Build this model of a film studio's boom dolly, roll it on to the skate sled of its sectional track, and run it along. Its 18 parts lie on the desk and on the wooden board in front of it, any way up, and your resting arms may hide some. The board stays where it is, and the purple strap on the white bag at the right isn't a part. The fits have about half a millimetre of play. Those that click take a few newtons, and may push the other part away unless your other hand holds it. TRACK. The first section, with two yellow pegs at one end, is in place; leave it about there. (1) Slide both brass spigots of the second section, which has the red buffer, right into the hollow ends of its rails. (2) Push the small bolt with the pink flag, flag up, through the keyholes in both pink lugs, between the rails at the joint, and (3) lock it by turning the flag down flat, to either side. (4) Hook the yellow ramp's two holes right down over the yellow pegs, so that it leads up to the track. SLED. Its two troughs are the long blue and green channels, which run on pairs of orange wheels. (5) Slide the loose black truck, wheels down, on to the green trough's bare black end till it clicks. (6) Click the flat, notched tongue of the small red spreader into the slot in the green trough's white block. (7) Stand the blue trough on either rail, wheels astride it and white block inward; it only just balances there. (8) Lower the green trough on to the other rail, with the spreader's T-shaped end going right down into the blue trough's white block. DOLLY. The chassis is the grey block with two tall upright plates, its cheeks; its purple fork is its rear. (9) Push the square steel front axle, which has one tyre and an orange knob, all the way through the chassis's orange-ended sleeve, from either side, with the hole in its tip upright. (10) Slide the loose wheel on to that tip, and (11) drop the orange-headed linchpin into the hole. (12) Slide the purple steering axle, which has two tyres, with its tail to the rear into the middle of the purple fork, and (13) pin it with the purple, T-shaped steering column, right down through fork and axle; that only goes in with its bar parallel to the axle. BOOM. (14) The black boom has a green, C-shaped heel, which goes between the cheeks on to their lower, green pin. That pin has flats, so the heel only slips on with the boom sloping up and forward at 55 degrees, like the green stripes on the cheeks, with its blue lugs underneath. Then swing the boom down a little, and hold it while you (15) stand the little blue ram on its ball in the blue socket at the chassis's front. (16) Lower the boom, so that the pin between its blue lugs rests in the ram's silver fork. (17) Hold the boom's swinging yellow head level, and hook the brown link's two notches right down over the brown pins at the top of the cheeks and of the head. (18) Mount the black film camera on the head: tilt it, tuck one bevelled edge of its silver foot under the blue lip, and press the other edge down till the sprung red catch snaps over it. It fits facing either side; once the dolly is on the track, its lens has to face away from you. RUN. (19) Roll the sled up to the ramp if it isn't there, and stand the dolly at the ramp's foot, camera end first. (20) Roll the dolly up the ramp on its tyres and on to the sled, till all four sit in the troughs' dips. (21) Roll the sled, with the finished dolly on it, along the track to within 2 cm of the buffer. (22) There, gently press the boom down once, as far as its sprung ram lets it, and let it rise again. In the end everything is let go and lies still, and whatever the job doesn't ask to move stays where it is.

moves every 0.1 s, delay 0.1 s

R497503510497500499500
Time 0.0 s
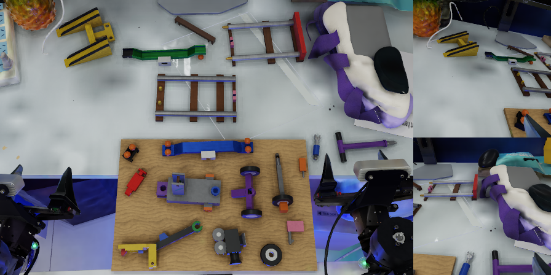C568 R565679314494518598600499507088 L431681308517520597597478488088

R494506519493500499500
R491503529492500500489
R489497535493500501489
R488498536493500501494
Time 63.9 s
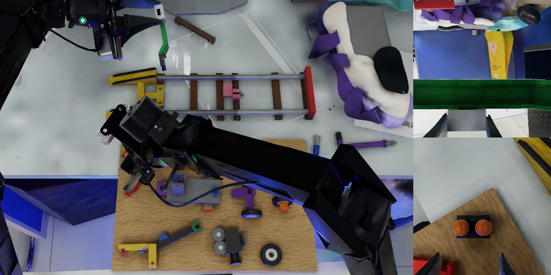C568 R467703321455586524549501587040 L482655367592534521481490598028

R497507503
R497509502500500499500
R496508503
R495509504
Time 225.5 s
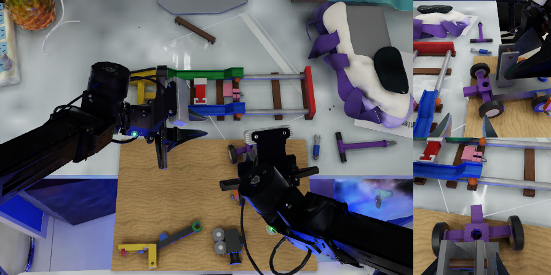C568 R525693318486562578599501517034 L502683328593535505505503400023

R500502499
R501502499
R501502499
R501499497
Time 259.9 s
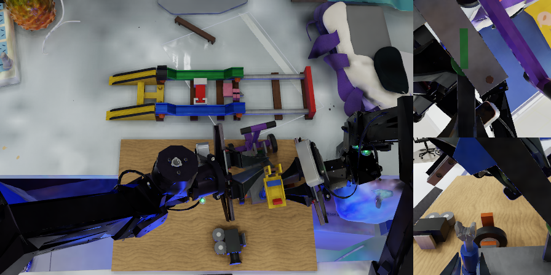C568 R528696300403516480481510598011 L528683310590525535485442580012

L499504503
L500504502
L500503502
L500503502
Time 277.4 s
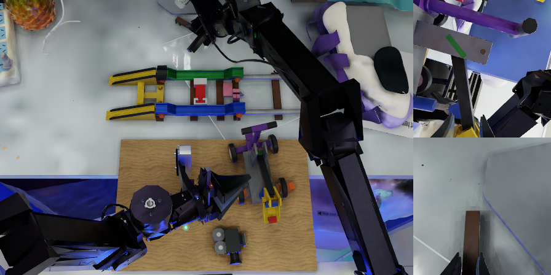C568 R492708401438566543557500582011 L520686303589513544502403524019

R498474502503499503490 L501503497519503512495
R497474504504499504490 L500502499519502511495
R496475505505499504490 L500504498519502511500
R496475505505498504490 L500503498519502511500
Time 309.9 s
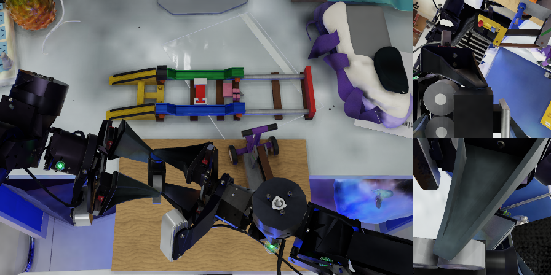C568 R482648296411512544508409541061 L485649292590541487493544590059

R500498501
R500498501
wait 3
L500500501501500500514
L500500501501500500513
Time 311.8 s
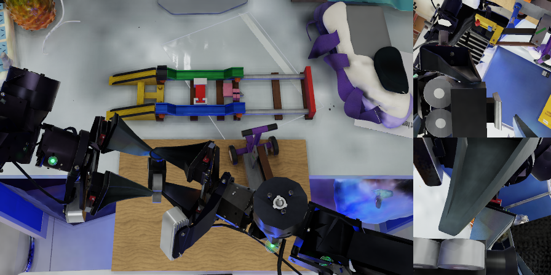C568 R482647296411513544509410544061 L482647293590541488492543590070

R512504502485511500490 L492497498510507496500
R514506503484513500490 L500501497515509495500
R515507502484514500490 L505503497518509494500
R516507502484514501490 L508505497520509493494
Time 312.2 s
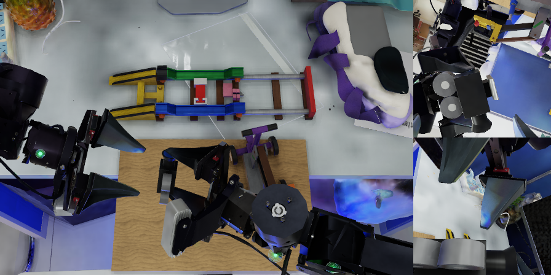C568 R486649296418522552514419556061 L479647293590541486500532595070

R516506501484514501490 L508504498521509493494
R517507501484515502490 L508504499521510493494
R517507500484515502490 L508504499521510493500
R518508500485516502490 L509505498520510493500
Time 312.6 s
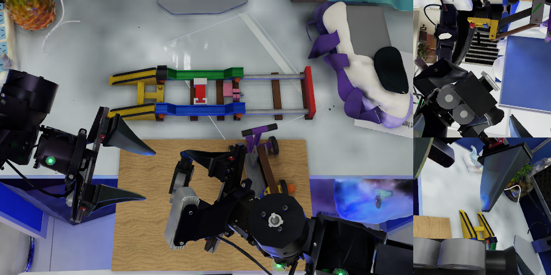C568 R492652296427533560524430568061 L481650293591539486512509599064

R519507499485516502490 L509505498520509492500
R520508498486517503490 L508504498521509492494
R521508498487517503490 L508503499521509492494
R522509497487518503490 L509503499521509492495
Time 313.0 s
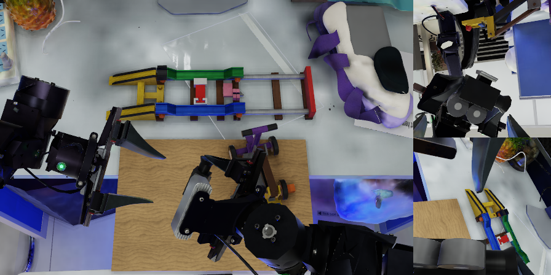C568 R498654295438543565538444573061 L484654292592537485522485596059

R522509497488518504490 L509504498521509492500
R523510496488518504490 L508504498522509492500
R524510496489518505490 L508504498522509492500
R525510496489519505490 L508503499521509492494
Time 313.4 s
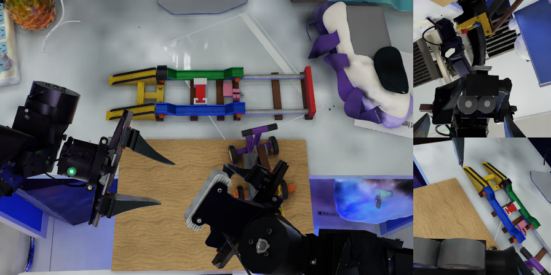C568 R505658293450552569554457572061 L487656292592534483530461587056

R525510496489519505490 L508503499521508492494
R525511496489519505490 L509504498521508492494
R526511495490519505490 L509504498522508492500
R526511495490519505490 L508504499522508491500
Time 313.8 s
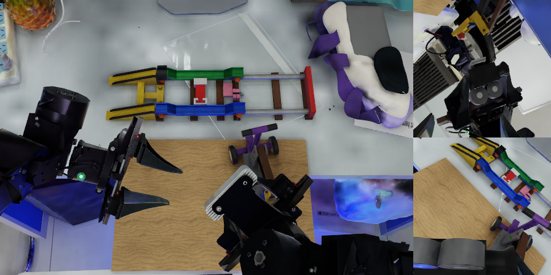C568 R513662291461560570571471565061 L490659291593532482534440572049

R525511496490519505490 L508504500522508491500
R524511497491519505490 L509504499522508491495
R523511496491519504490 L509504499522508491495
R522510496490519504490 L508504499522508491495
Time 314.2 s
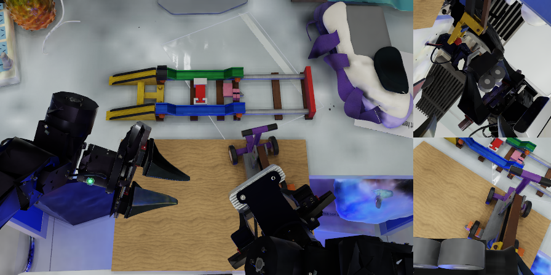C568 R522667289473568568585484551061 L493662291594529481535422552045

R521511497490518504490 L508504499522508491500
R519511497490518503490 L509504499522508491500
R518510497491518502490 L509504499522507491500
R516510499492517501490 L508504499522507491495
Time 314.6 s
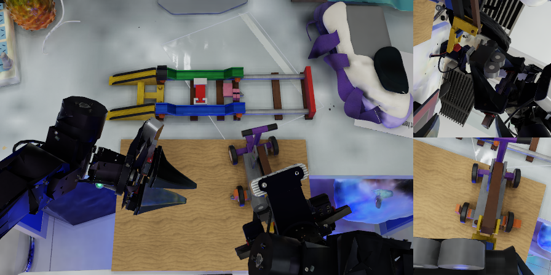C568 R528671288483576563594494533061 L496665291594527479532410529042

R515511501494515501490 L508504499522507491495
R510509502497509500490 L509504499522507490494
R506508503499504499490 L509503498522507490500
R504505502 L508503499522507490500
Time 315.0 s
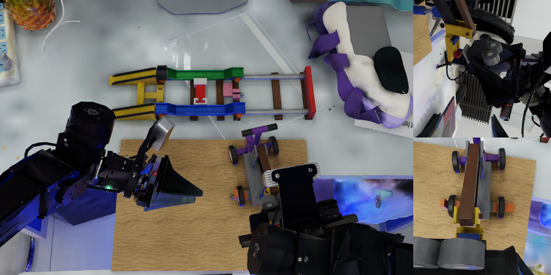C568 R531674288490580559598498519061 L499668290595524478525403505035

R502502502 L508503499522506490500
R503501501 L508504499522506490495
R503500501 L509503499522506490495
R503501501 L509503499522506490495
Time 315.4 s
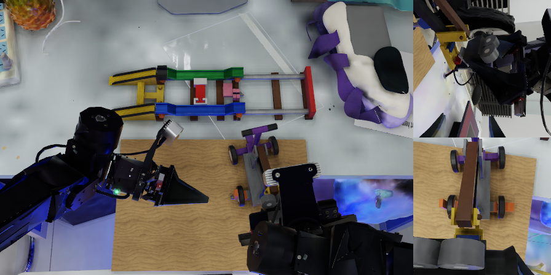C568 R531675288490580559598499518061 L502670290595521476516403480031

R503501501 L508504498522506489500
R503500501 L508504498522506489500
R503500501 L508503499522506489500
R502499501 L508503499523505489495
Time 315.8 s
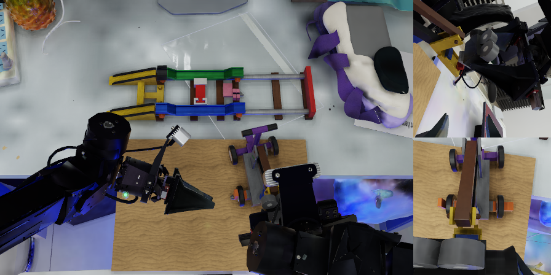C568 R532675288491581559598498518061 L505673290595518474505410458028

L508503498522505489495
L508503499522505489494
L508503499522505489500
L508503498522504489500
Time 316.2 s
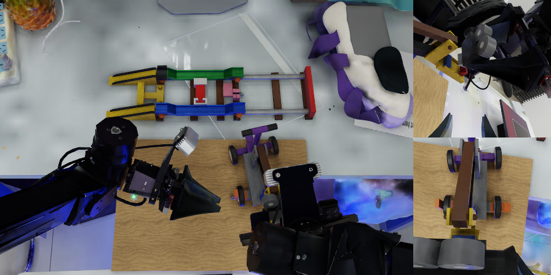C568 R532675289492580559598497518061 L508675290595514472494422438021

L508503498522504489500
L508503499522504488495
L508504499522504488495
L508503498522504488495
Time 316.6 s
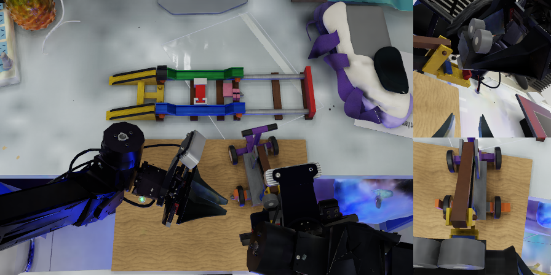C568 R532675289492580559598497518061 L511678289595511470483440422017

L508503498523504488500
L508503498522503488500
L508503499522503488500
L508503499522503488500
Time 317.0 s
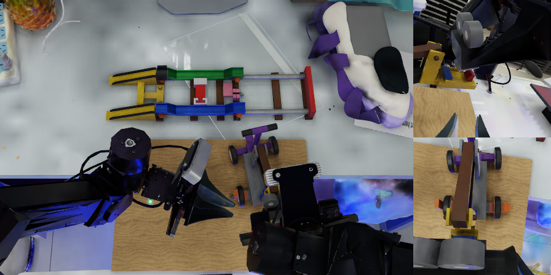C568 R532675289492580559598497518061 L514681289594508468473462411014

L508503499522503488500
L508502499522503488494
L507502499521502487494
L507503498521502487500
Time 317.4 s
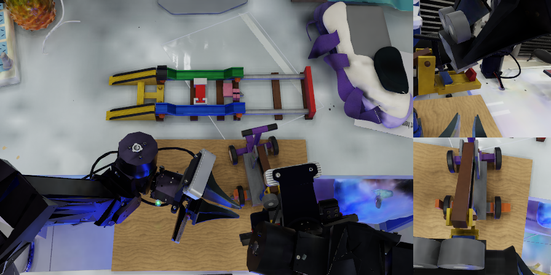C568 R532675289492580559598497518061 L516683288594505466467487407008

L508503498521502487500
L508502499521502487500
L508502499521502487500
L510503497517501490494
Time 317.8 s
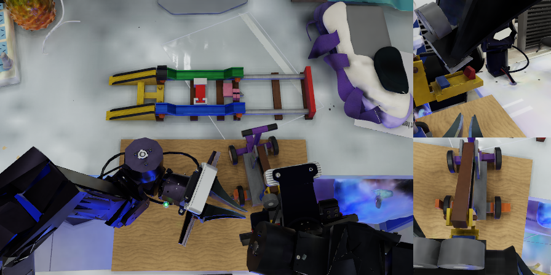C568 R532675289492580559598497518061 L519686288593502464464513408006

L511504496512500492494
L511504497509499494500
L509502499507499495500
L508500500505499497500
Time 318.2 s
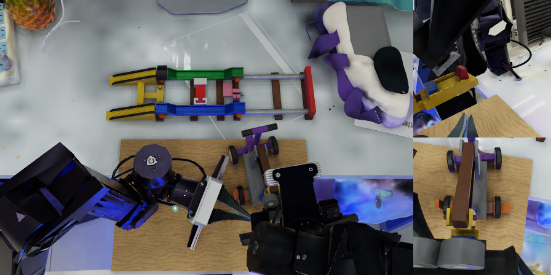C568 R532675289492580559598497518061 L523688286592500461463526411000

L507501500503498498500
L507502499502498498500
L507502499502498498500
L507500500502498498500
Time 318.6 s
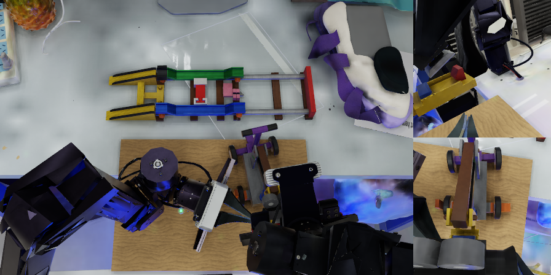C568 R532675289492580559598497518061 L525689285592500461463529412000

L504499501
L502498502
L501498502
L501498502
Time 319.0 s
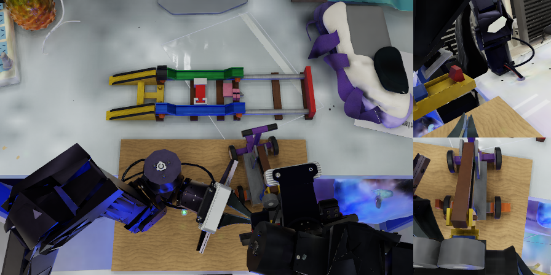C568 R532675289492580559598497518061 L526690284592500461463529412000

L501498502
L501498502
L501498501
hold
hold
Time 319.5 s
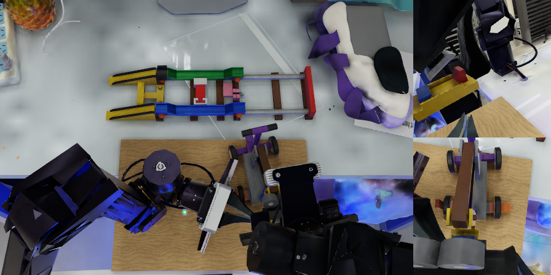C568 R532675289492580559598497518061 L527689285593499462464530412000

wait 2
R500502500 L502500499
R500504500499500500490 L504500499
R499505500 L507501498
R499506499 L509502497
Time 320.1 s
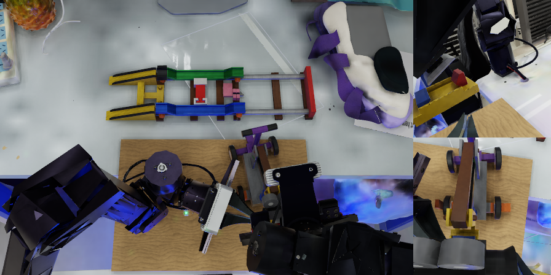C568 R532675289492580559598497517061 L528689285593499463465531412000

R499506498498500500490 L508503497499500501500
R499504498 L508502497
R499503498 L507502498
R499502498 L506502498
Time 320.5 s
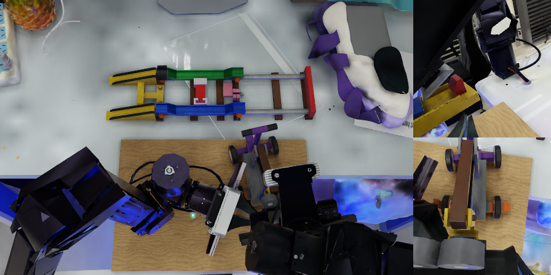C568 R532676289493580559598496517061 L531689283593499462465531412000

R499502498 L504502499
R499502498 L504502499
R499502499 L503502499
L501502500
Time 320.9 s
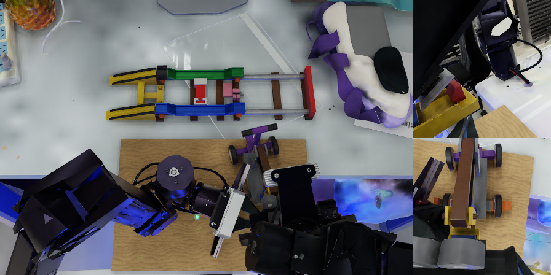C568 R532677288493581558598497517061 L532689283593499463465531412000

hold
hold
hold
hold
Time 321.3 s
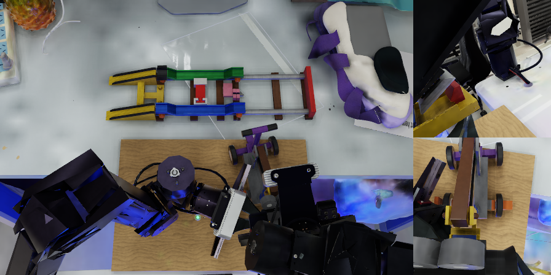C568 R532677288492581558598497517061 L532689283593499463465530412000

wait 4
R500501500 L500499500
R501503501
R501504501 L500498500
R500503501500499501490 L500497500
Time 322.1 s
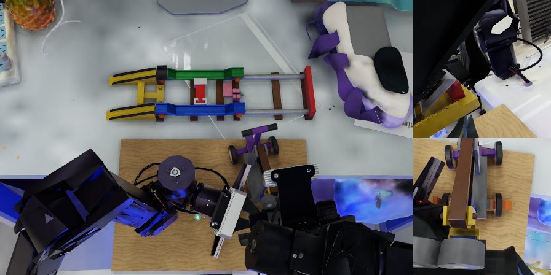C568 R532678289493581558598497517061 L532690283593500463464530411000

R499502501 L500497500
R499501502 L500497500
R499501502 L500497500
R500500501503500501490 L500497499
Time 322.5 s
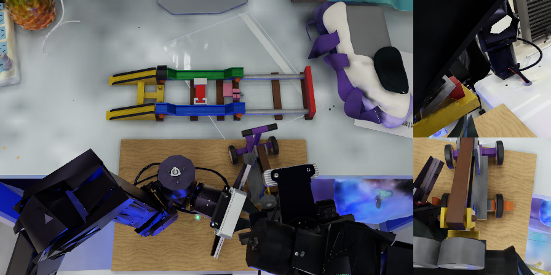C568 R532679289492581558598498517061 L532690283593500463464529411000

R500500500506500501490 L500498500
R500499500508500500490
R500499501508501501490
R501499501507501501490
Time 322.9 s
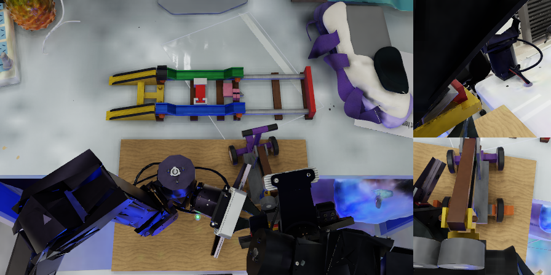C568 R532679289491577563598497518061 L532689283593500463464530411000

R501499501506501501490
R501499501503501501490
hold
hold
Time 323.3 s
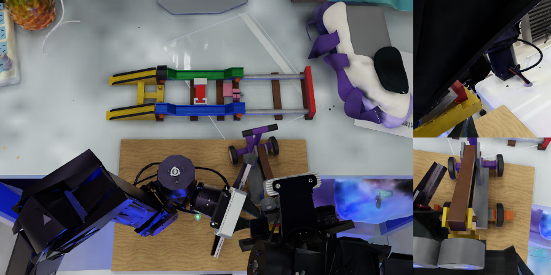C568 R532679289490574567598497518061 L532689283593500463464530411000

hold
R500500500502501500490 L500499500
R500500500504501500490
R501500500507501500490
R501501499508501500490 L500499500
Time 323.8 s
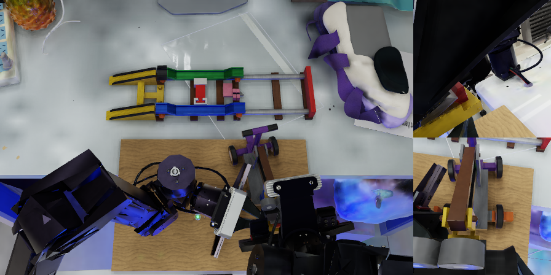C568 R532679289490571569599497517061 L532689283593500463464530411000

R501501499509501500490
R501501499509501501490 L500498500
R501502499509501501490 L500498499
R501502499509501500490 L500498499
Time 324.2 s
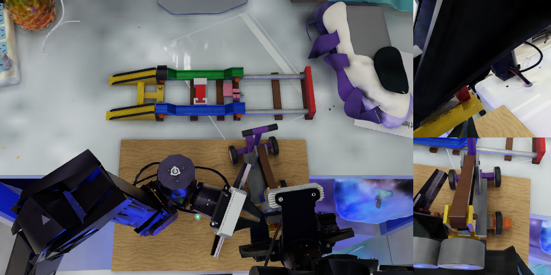C568 R532679289490563577599497516061 L532689283593500463464529411000

R501502499509500500490 L500498499
R501502498508500501490 L501498499
R501503498506500501490
R501503499505500500490
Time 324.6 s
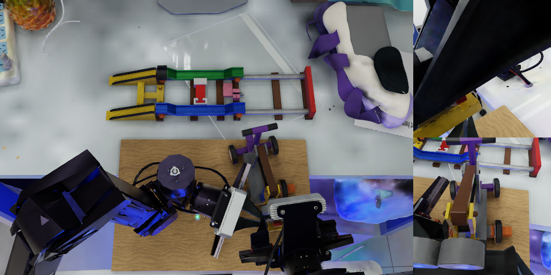C568 R532679289489552584599496515061 L532689283593500463465529411000

R501503499
R501503499
R501502499
R501502499
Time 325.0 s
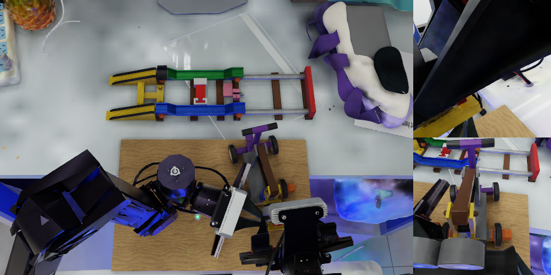C568 R532679289489549586599496515061 L532689283593500463465529411000

R501502499
R501502499
R501502499
R501502499
R500502499
R500502499
R500502499
R500502499
R500502499
hold
R500501500
hold
R500499500500500500490
R500500500501500500514
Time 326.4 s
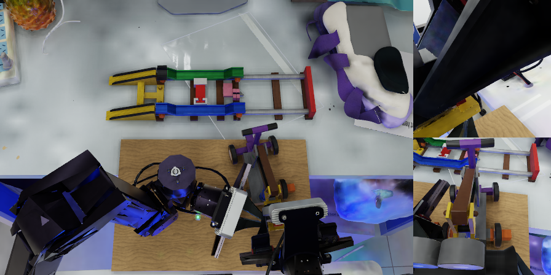C568 R532679289489549587599496515061 L533689283593500463465529411000

R500500500501500500513
R500500501500500500511
R499492504503500502500 L499506504498498503500
R499492503504500502500 L499507504497498504500
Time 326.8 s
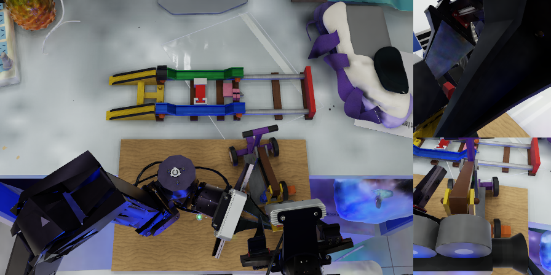C568 R532681288489552585599495515073 L533687282592498461464533413000

R499494503504500501500 L499506503498498503500
R499495502503501500500 L500504502
R499497501 L500502502
R500498501
